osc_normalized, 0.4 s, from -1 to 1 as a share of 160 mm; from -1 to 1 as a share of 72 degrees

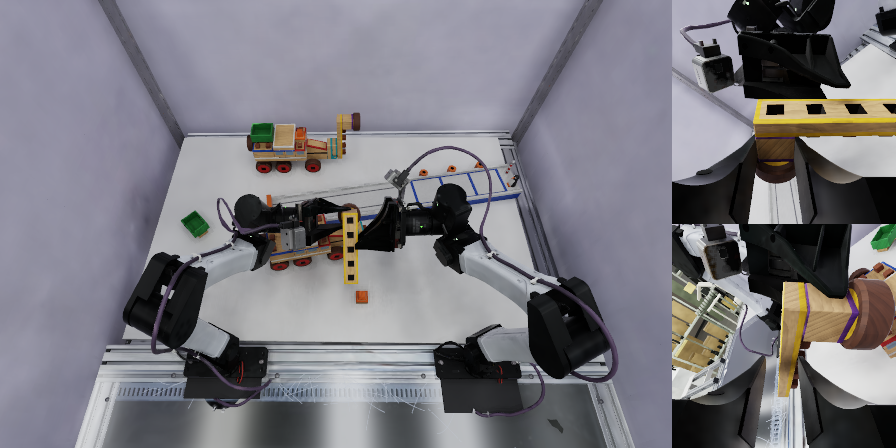R 204 -20 260, -4 100 0, 73 3 -69, 30. L 255 13 271, -11 -99 13, -72 -1 -70, 31. Camera -173 15 960, 51 2 -86, 1 -100 -2

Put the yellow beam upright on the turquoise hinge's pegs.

[-0.006, 0.034, -0.008, 0.001, -0.002, 0.000, 0.28, -0.005, 0.003, 0.002, 0.000, -0.001, -0.002, 1.00]
